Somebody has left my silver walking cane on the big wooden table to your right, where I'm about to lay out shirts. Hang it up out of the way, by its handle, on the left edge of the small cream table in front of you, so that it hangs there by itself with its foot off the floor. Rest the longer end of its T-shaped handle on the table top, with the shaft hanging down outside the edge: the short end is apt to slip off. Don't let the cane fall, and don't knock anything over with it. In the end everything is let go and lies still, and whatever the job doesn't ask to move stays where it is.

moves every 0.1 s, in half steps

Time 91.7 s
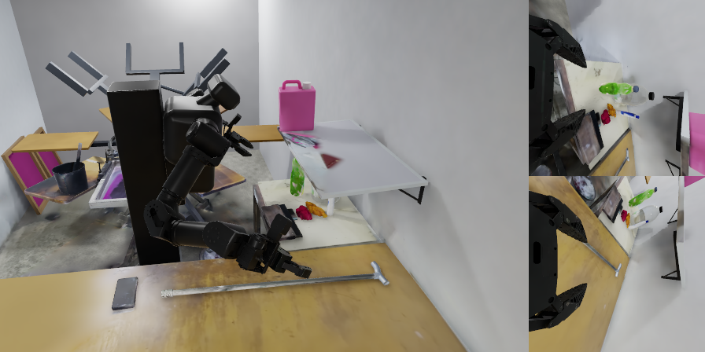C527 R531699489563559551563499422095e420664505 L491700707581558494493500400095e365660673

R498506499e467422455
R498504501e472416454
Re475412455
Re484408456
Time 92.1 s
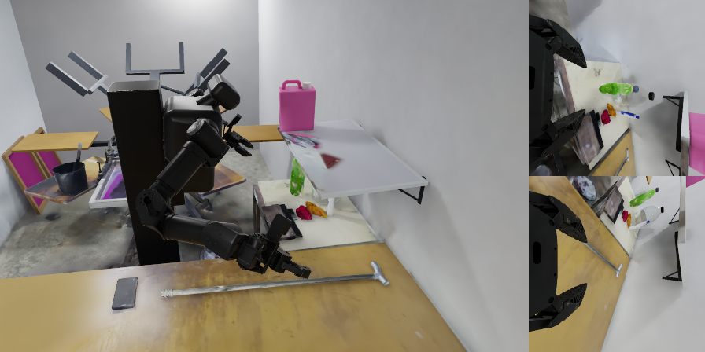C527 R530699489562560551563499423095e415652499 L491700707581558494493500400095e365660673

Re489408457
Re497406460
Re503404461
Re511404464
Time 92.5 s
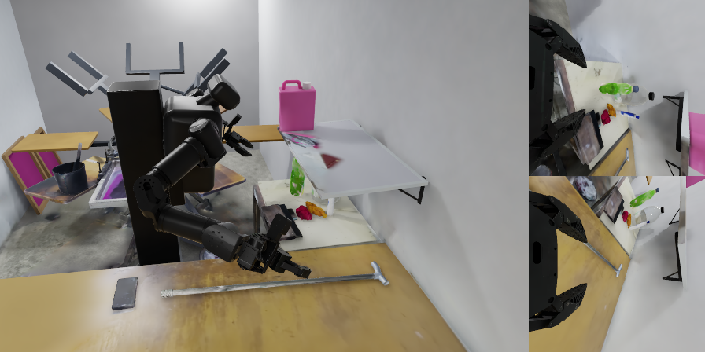C527 R530699489562560551563499423095e414639493 L491700707581558494493500400095e365660673

Re518406466
R504502499e523410469
R504502499
R504500499
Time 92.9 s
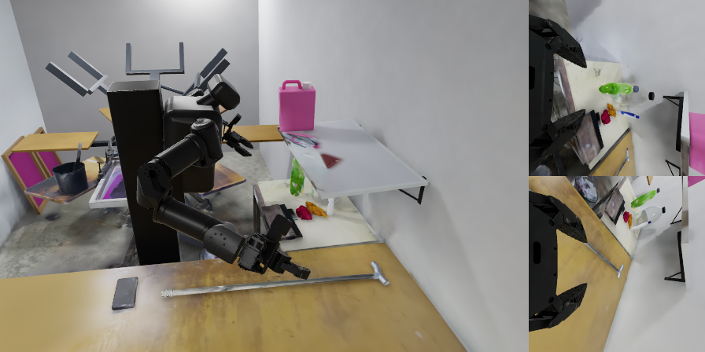C527 R530700489561561551563500423095e416628489 L491700707581558494493500400095e365660673

R509494498
R506494500
R504498499
R504498499
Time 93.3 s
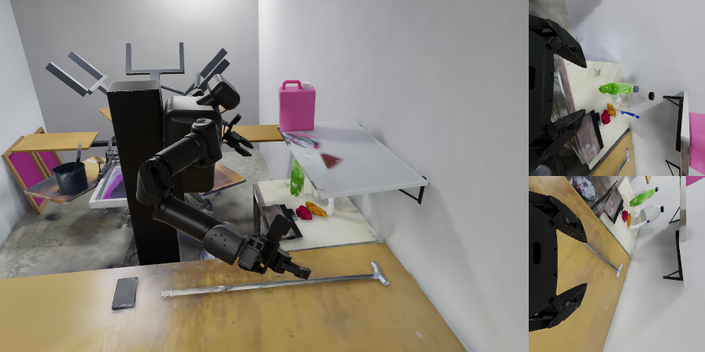C527 R530699489562560550563500422095e417626488 L491700707581558494493500400095e365660673

hold
hold
hold
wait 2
R495506509499504504500
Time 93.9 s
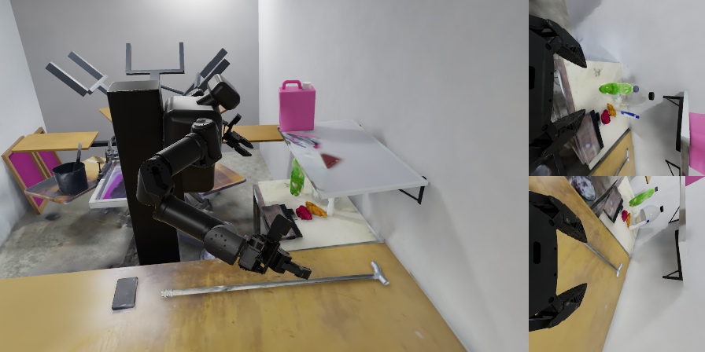C527 R531700489563560550562500422095e417625488 L491700707581558494493500400095e365660673

R493514519495508509500
R486518525497506512500
R486516525497506510500
R488518521495508509500
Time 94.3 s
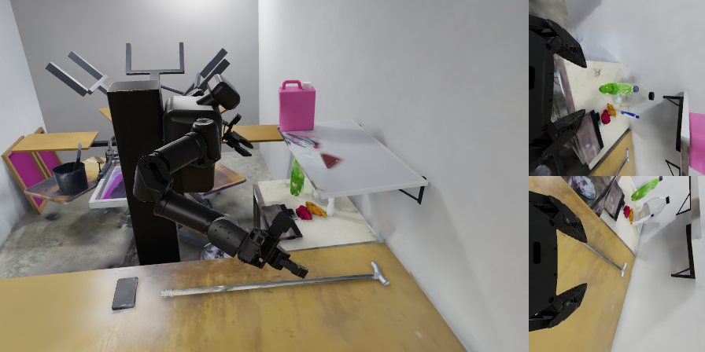C527 R529703493561566544557502418095e415623489 L491700707581558494493500400095e365660673

R487516523497508512493
R487516523497508512493
R489518524495506509494
R489518524497506512500
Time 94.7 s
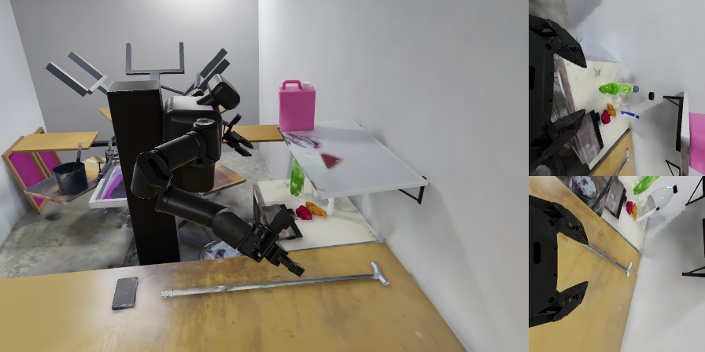C527 R527707497558572538552503415088e415620489 L491700707581558494493500400095e365660673

R487518523497508512500
R491516524495506509500
R488518526497506510500
R489518524497508512500
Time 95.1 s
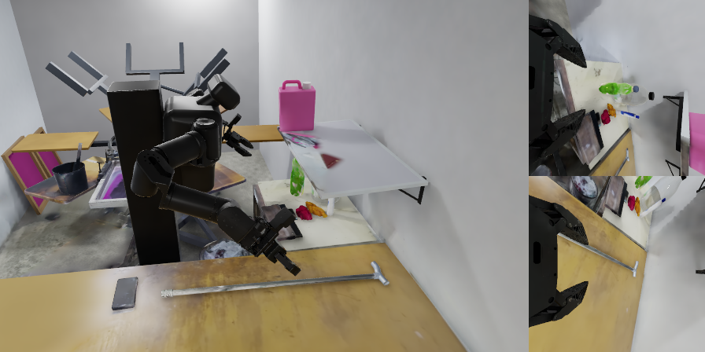C527 R525711501555577532546505411088e415619488 L491700707581558494493500400095e365660673

R491518524497508512500
R492516527495506509500
R491518524495506509493
R491518524497506510493
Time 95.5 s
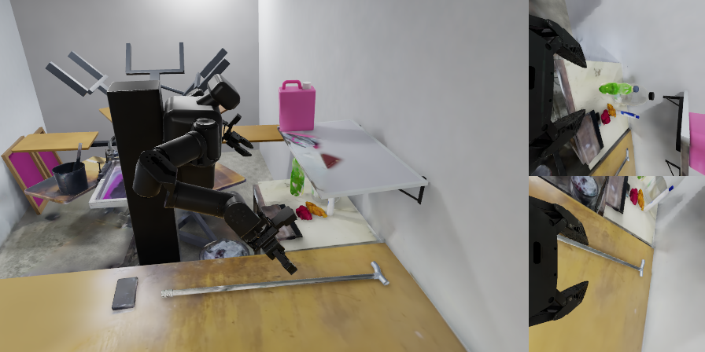C527 R523715505551582526540505408085e417619488 L491700707581558494493500400095e365660673

R493518525497506512494
R492518527497506512500
R497516526498506508500
R495518524496506507495
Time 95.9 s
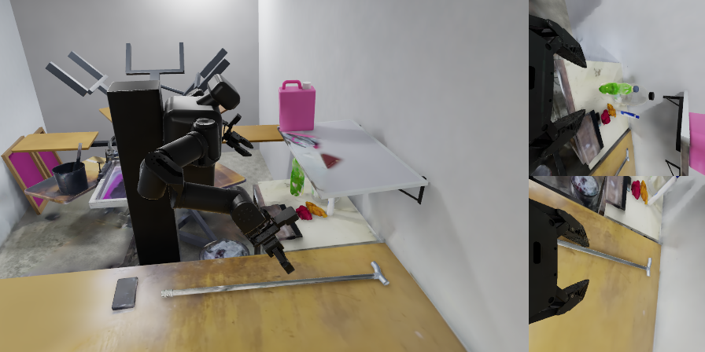C527 R521719509546586521534504406081e421620486 L491700707581558494493500400095e365660673

R493520525497506510495
R494520527497506512500
R495520524497506512500
R495518526497504510500
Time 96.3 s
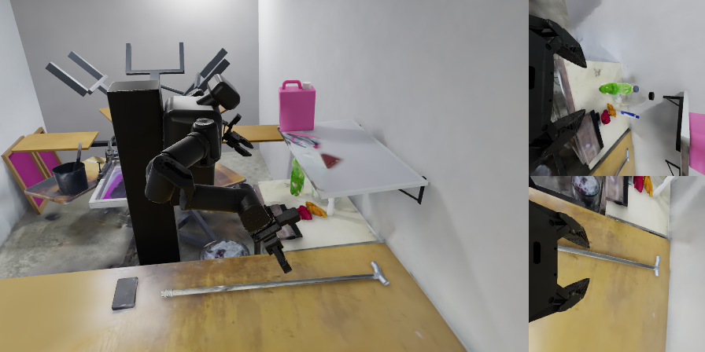C527 R520723513540590516528504404076e427621484 L491700707581558494493500400095e365660673

R494520521495506509495
R494522521497506510495
R496522522498506508500
R495520517498506508500
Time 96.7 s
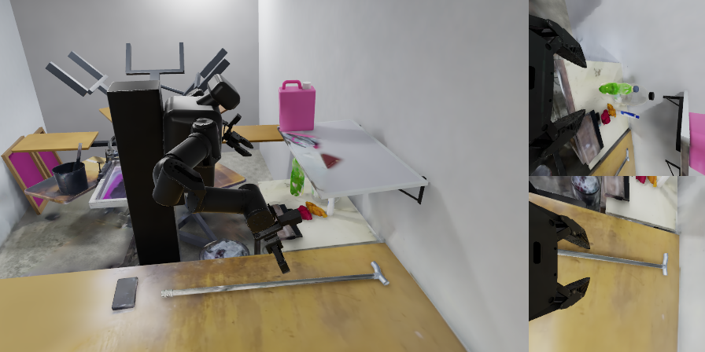C527 R518727516535593511522503403072e433623483 L491700707581558494493500400095e365660673

R495516517498504508500
R499514512496504507500
R499510510
R499510510499502504493
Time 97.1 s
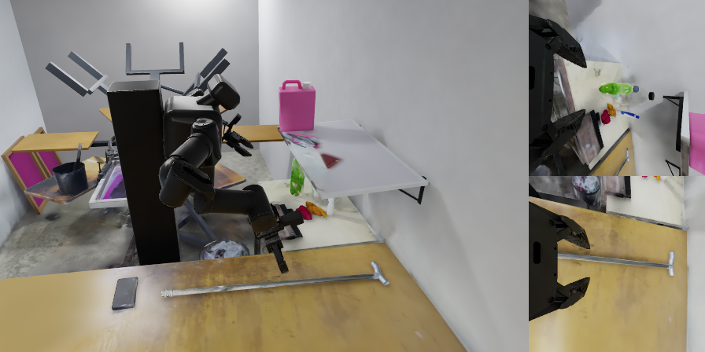C527 R517730519531595508519502402071e438623482 L491700707581558494493500400095e365660673

R498512508499504504493
R499512510499502504494
R498512508499502504500
R500510508499502504500
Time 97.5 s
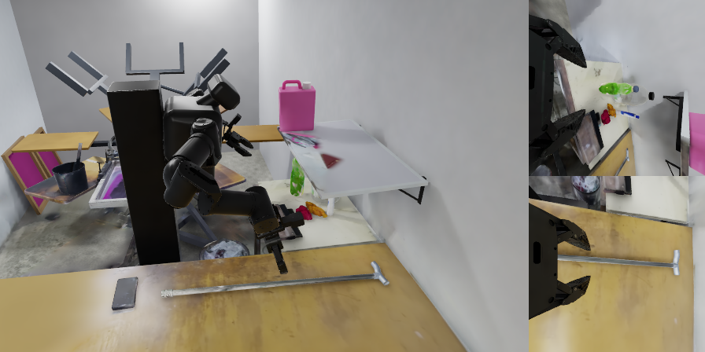C527 R517732520528596506517501401065e441624481 L491700707581558494493500400095e365660673

R498508506
R500508506499502502500
R499508504499504504500
R500508506
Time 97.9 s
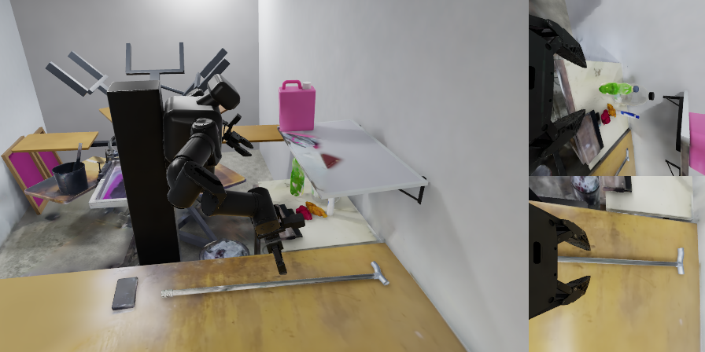C527 R517734521526596505515501401065e444624481 L491700707581558494493500400095e365660673

R500508506499502502500
R498508506499502504500
R498508506
R500508506499502502500
